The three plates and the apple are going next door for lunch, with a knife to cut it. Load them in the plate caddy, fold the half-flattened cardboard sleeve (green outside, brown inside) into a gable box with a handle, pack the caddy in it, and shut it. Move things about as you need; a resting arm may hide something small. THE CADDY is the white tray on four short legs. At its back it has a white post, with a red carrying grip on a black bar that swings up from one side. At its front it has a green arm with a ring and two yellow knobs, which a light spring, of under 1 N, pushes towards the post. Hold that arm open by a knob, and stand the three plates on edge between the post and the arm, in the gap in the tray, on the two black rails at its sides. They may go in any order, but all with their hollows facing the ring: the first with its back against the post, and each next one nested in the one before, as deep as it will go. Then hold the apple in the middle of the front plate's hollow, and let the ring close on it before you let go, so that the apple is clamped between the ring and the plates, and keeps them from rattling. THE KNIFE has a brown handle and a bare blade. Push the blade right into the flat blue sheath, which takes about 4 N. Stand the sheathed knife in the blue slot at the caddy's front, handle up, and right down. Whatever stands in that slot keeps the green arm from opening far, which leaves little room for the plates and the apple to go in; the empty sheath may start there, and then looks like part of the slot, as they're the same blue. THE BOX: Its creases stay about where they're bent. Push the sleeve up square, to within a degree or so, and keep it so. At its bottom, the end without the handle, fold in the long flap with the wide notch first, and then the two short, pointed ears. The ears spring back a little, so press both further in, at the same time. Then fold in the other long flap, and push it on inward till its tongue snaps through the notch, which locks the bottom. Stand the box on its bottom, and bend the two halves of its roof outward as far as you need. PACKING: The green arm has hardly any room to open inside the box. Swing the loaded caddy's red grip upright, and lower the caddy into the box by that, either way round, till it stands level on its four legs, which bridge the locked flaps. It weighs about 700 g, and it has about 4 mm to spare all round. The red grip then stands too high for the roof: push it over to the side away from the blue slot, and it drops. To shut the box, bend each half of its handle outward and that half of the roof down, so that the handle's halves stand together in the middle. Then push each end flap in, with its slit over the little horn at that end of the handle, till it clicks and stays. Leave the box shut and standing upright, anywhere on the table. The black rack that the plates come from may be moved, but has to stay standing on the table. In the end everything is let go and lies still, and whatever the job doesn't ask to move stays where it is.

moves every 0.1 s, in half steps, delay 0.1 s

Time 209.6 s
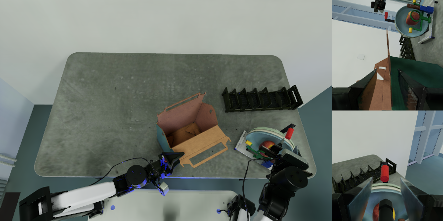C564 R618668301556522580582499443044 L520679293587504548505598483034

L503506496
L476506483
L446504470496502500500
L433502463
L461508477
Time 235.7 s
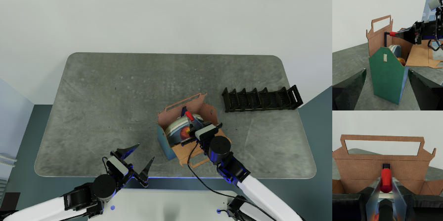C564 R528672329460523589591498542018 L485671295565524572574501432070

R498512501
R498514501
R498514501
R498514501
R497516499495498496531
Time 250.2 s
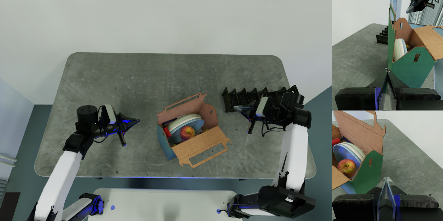C564 R572670340429550549549486586000 L477673326586537534537499407000

R489514479480500513500
R489514479480500513500
R489514479481498512500
R488514477481498512500
R488514477480500513500
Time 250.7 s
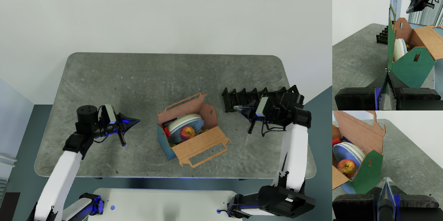C564 R572670340429550549549486586000 L477673326586537534537499407000

R488514477480500513500 L526502516500496500500
R489514479480498513500 L551504532
R489514479480498513500 L554502539502492499500
R488514477480500513500 L556500538502490499500
R489514479481500512500 L562496537502492499500
R489514479481500512500 L561496536500494500500
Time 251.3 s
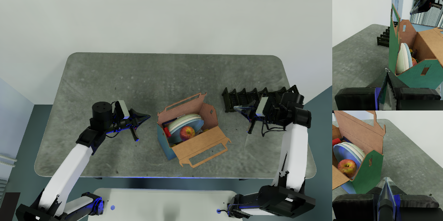C564 R572670340428550549549486586000 L489675332586538535538500408000

R488514477480498513500 L539498507
R488514477480498513500 L525500478
R488514477480498513500 L520500465
R489512479481500512500 L519500463
R489512479481500512500 L484498465
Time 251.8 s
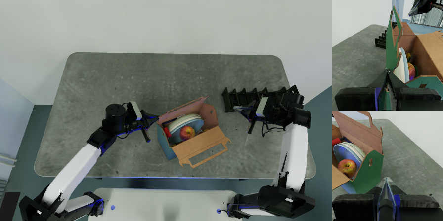C564 R572670340428550549549486586000 L498675329585538537539500408000

R489514479481498512500 L449496468
R489514479480498513500 L436496472
R489514479480500513500 L472512456
R489514479480500513500 L504524439
R489514479481498512500 L513524443
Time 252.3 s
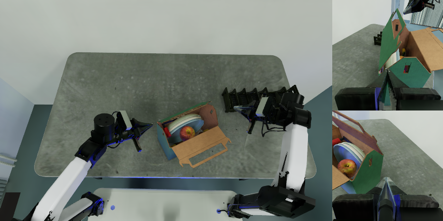C564 R572670340429550549549486586000 L490676320585538536539500408000

R488514477480498513500 L517520451
R488514477480500513500 L524522447
R489514479480500513500 L529524442
R489514479481498512500 L517512468501494497500
R489514479480498513500 L516512469501494497500
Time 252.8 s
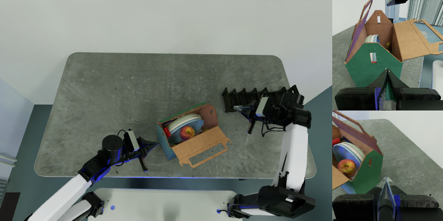C564 R572670340429550549549486586000 L497682304586539535537500407000

R488514477480500513500 L523516457502494499500
R489514479480500513500 L527522443
R489514479481500512500 L516512469501494497500
R489514479480498513500 L519510472501492497500
R488514477480498513500 L531514459501494497500
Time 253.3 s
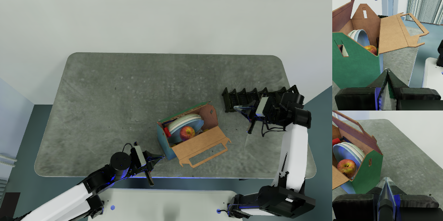C564 R572670340429550549549486586000 L502687293585539535538501408000

R488514477480498513500 L532516458501494497500
R489514479481500512500 L543506496500492496500
R489514479481500512500 L558494524502492495500
R489514479481500512500 L562488533502494495500
R488514477480498513500 L532446531502496495500
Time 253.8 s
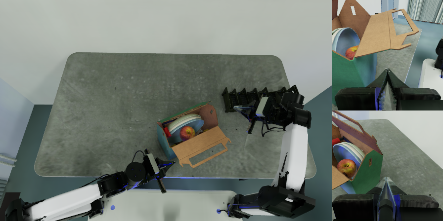C564 R572670340429550549549485586000 L514690290584540536539501408000

R488514477480498513500 L502410530
R488514477480498513500 L486422530
R489514479480500513500 L483460524
R489512479481500512500 L484482526
R489512479481498512500 L484480531
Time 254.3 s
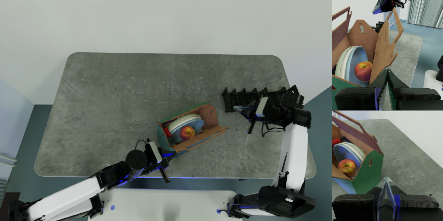C564 R572670340429550549549486586000 L513676297585538537540500408000

R489514479480498513500 L484484533
R489514479480500513500 L484490533
R489514479480500513500 L484496535
R489514479481500512500 L483500536
R489514479480498513500 L464490510501500502540
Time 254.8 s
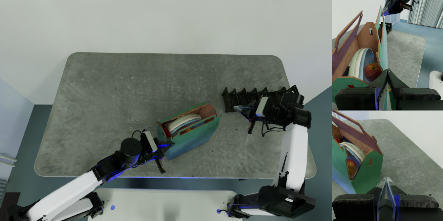C564 R572670340429550549549485586000 L510675304585538536539499408000

R489514479480498513500 L445478486500498504540
R488514477480498513500 L453478479500498504540
R489512479481500512500 L465476498495498512540
R489512479481500512500 L468472517490500521540
R489514479481500512500 L465462527487500527528
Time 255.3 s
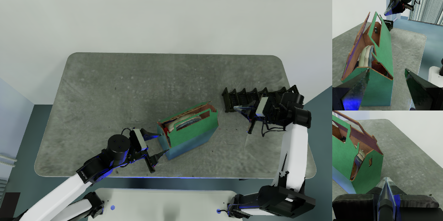C564 R572670340428550549549486586000 L501669304583543536540500408067

R488514477480498513500 L466466529484502533512
R488514477480498513500 L466468529483502536500
R488514477480500513500 L464470526483502536500
R489514479480500513500 L474488511487500523500
R489514479481498512500 L486508498492500511500
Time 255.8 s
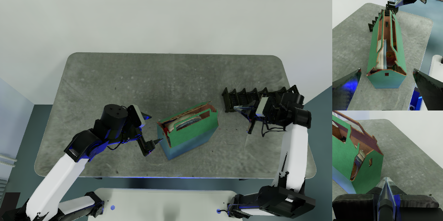C564 R572670340429550549549486586000 L493657312569566530541499409087

R489514479480498513500 L495508496
R489514479480500513500
R489514479480500513500
R489514479481498512500
R488514477480498513500
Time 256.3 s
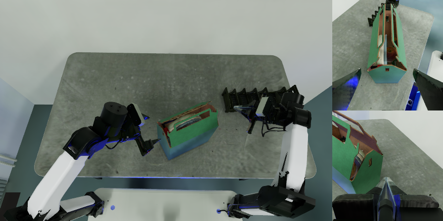C564 R572670340429550549549486586000 L493658311568567529541498409087

R488514477480500513500
R489514479480500513500
R489514479481498512500
R488514477481498512500
R488514477480498513500
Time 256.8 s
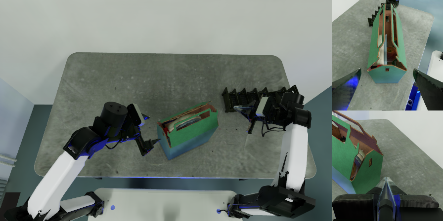C564 R572670340428550549549486586000 L493658311568567529541498409087

R489514479480500513500
R489514479480500513500 L527508513498500505500
R489514479481498512500 L554514526497500511500
R489514479480498513500 L566522531494500514500
R488514477480500513500 L540516520494498510500
R489514479480500513500 L539518518494496510500
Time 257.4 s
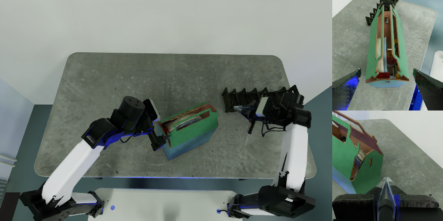C564 R572670340428550549549486586000 L502661316564572527539500408087

R489514479481500512500 L548520522493496513500
R489514479481498512500 L562532529490498516500
R488514477480498513500 L536526517490498512500
R488514477480500513500 L532530515493498513500
R489514479480500513500 L541534519492498515500
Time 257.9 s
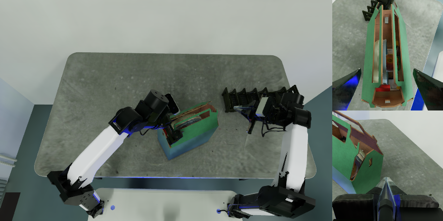C564 R572670340428550549549486586000 L514665321558578524539499408087

R489514479481498512500 L555550523490498519500
R489514479480498513500 L532542515489498514500
R488514477480500513500 L509520504495498507500
R489514479480500513500
R489514479481498512500 L498508501498496501483
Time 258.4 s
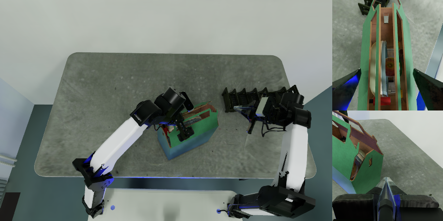C564 R572670340429550549549486586000 L522672325551584520539499408087

R489514479481498512500 L501514502498498501483
R489514479480500513500 L501516502500498500475
R489514479480500513500 L501516502500498500483
R489514479480498513500 L501518502500498500476
R488514477480498513500 L500520500500498500484
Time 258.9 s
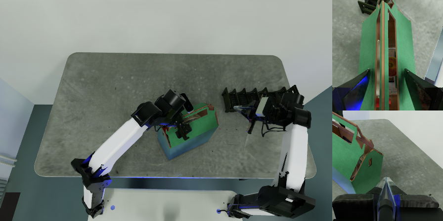C564 R572670340428550549549486586000 L522675325550584521540499408049

R488514477480500513500 L500524500500498500480
R489512479481500512500 L500524500498498501487
R489512479481498512500 L500528500498498501484
R489514479480498513500 L497528499498498501489
R488514477480500513500 L497528499498498501485
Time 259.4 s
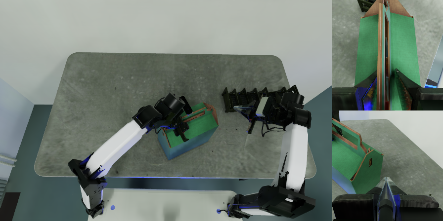C564 R572670340428550549549486586000 L522680325551583521540499408021

R489514479481500512500 L497526499496500502490
R489514479481498512500 L497518499496500502484
R489514479480498513500 L498512496496498502489
R488514477480500513500 L499506498498498501495
R489514479480500513500 L497504499498500501495
